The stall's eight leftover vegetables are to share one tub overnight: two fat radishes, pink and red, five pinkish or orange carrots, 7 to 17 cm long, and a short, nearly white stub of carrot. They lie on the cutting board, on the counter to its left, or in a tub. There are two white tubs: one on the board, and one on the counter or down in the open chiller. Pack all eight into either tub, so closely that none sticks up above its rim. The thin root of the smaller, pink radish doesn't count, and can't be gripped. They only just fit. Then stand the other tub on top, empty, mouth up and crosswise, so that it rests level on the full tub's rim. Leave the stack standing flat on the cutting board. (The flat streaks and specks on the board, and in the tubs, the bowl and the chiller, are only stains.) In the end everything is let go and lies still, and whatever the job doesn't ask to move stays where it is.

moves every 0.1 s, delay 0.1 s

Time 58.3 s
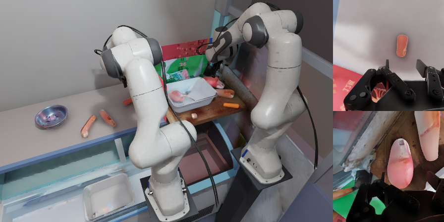C544 R586708554510598518454521413088e602581446 L439716519501600500429501570061e472597417

L493503508500503501500
L494503507
L494504506
L495505505
L496505504
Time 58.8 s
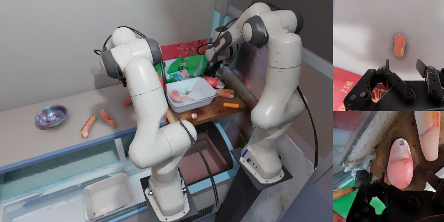C544 R586708554510598518454521413088e602581446 L438717520501600501431500572061e471598418

L498504502
hold
hold
L502498499
L502497498
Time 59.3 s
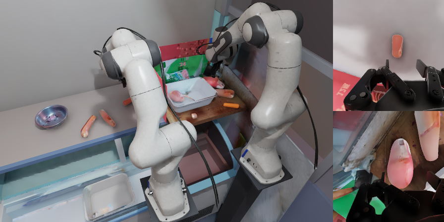C544 R586708554510598518454521413088e602581446 L437718522500600501431500573061e470600419

L501497497
L501498497
L500498497
L500498497
L501498498
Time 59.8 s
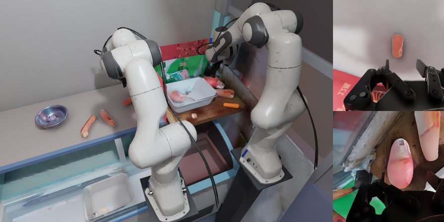C544 R586708554510598518454521413088e602581446 L437718522500600500432500573061e471600419

L501498498
L501498498
L501498498
L501498498
L501499498
L501500498
L501500498
L501501498
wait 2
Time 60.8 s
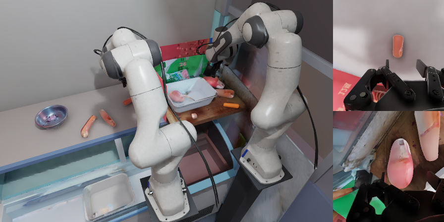C544 R586708554510598518454521413088e602581446 L437718521500600500432500573061e471599419

hold
hold
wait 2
R499512506492500495500
R499523513485500489500
R501539517482500487500
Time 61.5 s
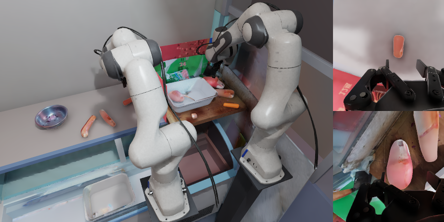C544 R587709553511598515454519413088e601583447 L437718521500600499431500573061e471599419

R501551523484500488500
R504557520490500491500
R507557516494500495500
R507546511496500497500
R507534510
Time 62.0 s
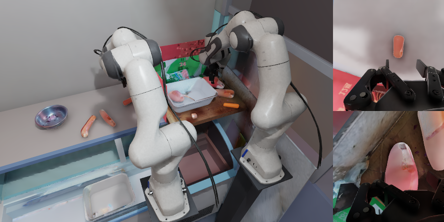C544 R589726555523597501456511411088e594594459 L437718521500600499431500573061e471599419

R504523507
R501517504
R499513504
R498510505
R497508505
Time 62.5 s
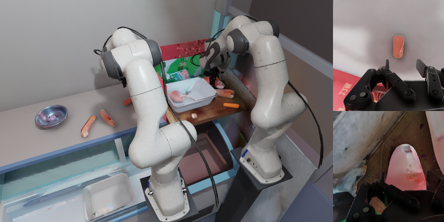C544 R591733556525597499456510411088e593599463 L437718521500600500431500573061e471599419

R497506505
R497504505500500502460
R497501504500500502460
R496502503500500502460
R496503501499500501460
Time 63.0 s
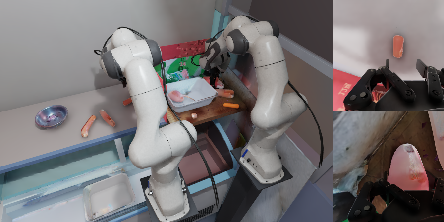C544 R591733557524597500456511411080e593599463 L437718521500600500431500573061e471599419

R496503501499500501460
R496503501499500501460
R496503501
R496503501
R496503501
R496503501
R496503501
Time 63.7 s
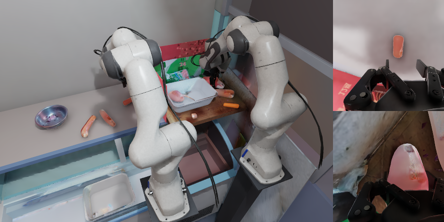C544 R591733557524597500456511411080e593599463 L437718521500600500431500573061e471599419

R496503501
R496489501
R496476501
R496456501
R497436501
R499414499
R500400497
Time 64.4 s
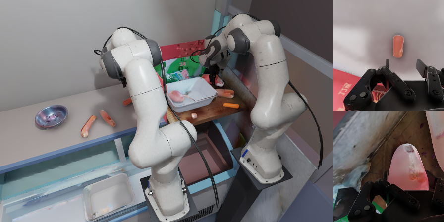C544 R590727558524597499456510411080e594597461 L437718521500600500431500573061e471599419

R488403483500506501490
R475411469500513500490
R457439452500523500490
R443463440500530499490
R436483434501534499490
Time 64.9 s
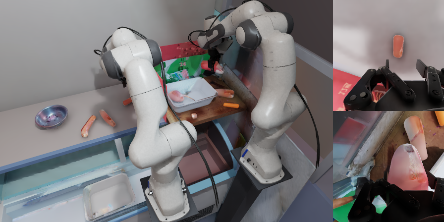C544 R583699553523597496444510418080e597586450 L437718521500600500431500573061e471599419

R436493431500536500490
R444494437500534500490
R452491443500532500490
R464488454501527500490
R472486462501523501490
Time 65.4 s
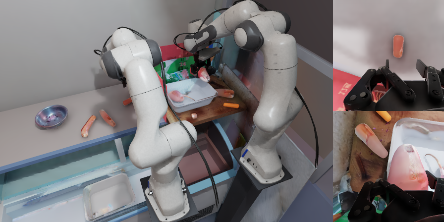C544 R559700532522597488417512445079e592583443 L437718521500600500431500573061e471599419

R485485473500516501490
R495485481500510501490
R501486487500506501490
R503486489500504501490
R503486489499504501490
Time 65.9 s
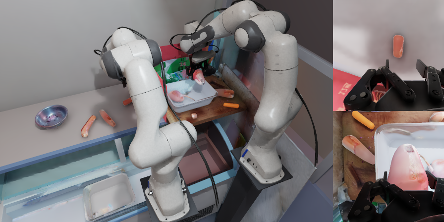C544 R553699527521597486410513457079e591582441 L437718521500600500431500573061e471599419

R502486490500503501490
R502487491
R502490494
R501495495
R500500498
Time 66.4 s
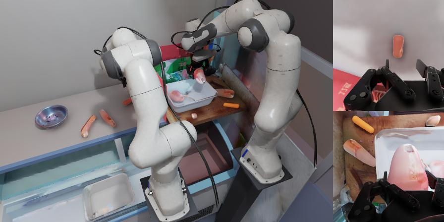C544 R554696524519597486409512460079e593580439 L437718521500600500431500573061e471599419

R499503500
R499504502
R499503503
R499502504
R499502505
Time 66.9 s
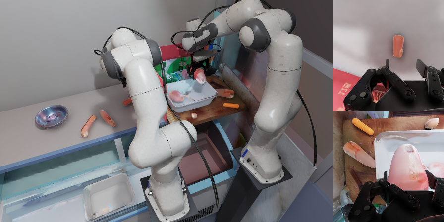C544 R554695523519597485409512460079e594579438 L437718521500600500431500573061e471599419

R499502504
R499502504
R498502504
R498502504
R498501504
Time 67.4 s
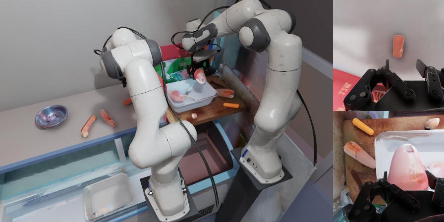C544 R554696523519597485409512460079e593579438 L437718521500600500431500573061e471599419

R498500504
R499500503
hold
hold
hold
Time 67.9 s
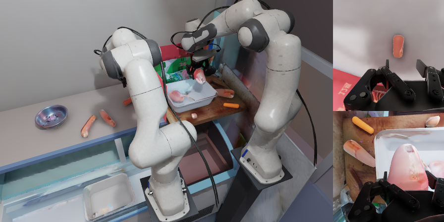C544 R554696524519597486409512460079e593580438 L437718521500600500431500573061e471599419

hold
R504511499501501497490 L499513503
R507521499502501494490 L497527505
R513538496503501491490 L496542505
R518551492504501489490 L496552505
R517562491503501491490 L494552505
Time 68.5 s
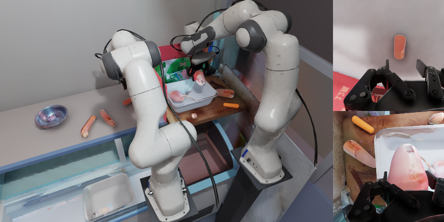C544 R554700525522597486409515461079e591581440 L438723521501600500431501573061e470601420

R515567492502500493490 L493547505
R512562495501500496490 L493537506
R510555497501500497490 L493528506
R508541498 L494519504500501503500
R506531498 L494512501500502503500
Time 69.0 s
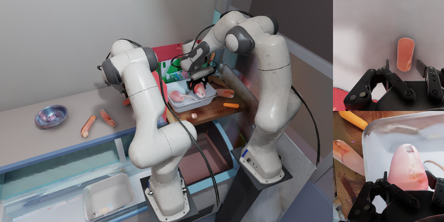C544 R558725522529595488410522463079e584589447 L438741521503600500430502572061e467611425

R506520496 L494508500499502504500
R507514494 L494506501499501504500
R506508494 L494502501499501504460
R506505494 L494499502500501504460
R506502494501499499514 L494498502500501504460
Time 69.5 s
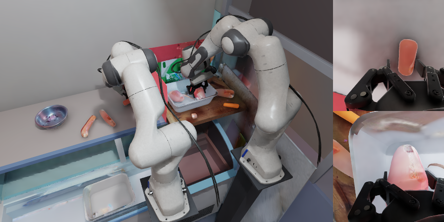C544 R558732522529595488410523463079e582592449 L438744520504600500431502572052e466612426

R506501494501499499508 L494498502499501504460
R506501494500500499508 L494499500499501504461
R506501493 L494499500499501504466
R506501492 L494499500499501504467
R505501493 L494499500499501504467
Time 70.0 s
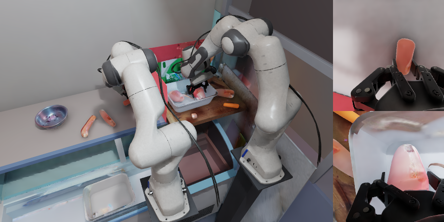C544 R559732522530595489410524463088e582592449 L438744521503600501431502572033e467612426

R503500494 L495499500499501503490
R501499497 L495499500
R500499498 L496499500
L498499500
hold
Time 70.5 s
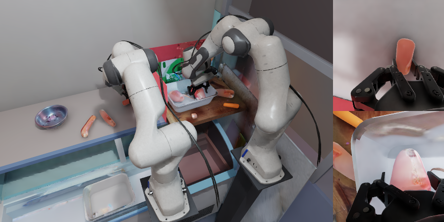C544 R560732521530595489410524463088e582591449 L437744521501600500432500573033e467612426

L502499501
L503499501
L502499501
L502500500
hold
